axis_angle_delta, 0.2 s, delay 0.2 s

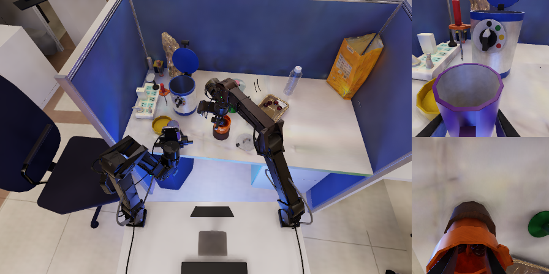R 414 -34 109, 12 7 -99, 97 -23 11, 31. L 365 172 88, 98 7 -20, 7 -100 0, 50. Camera -172 12 916, 52 1 -85, 1 -100 -1

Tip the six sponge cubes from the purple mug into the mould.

right position: 0.0 0.0 0.0; rotation: 0.89 0.38 0.23 0.1; gripper: 3.0
left position: 0.1 -0.1 2.3; rotation: -0.22 -0.58 0.78 0.4; gripper: 3.7
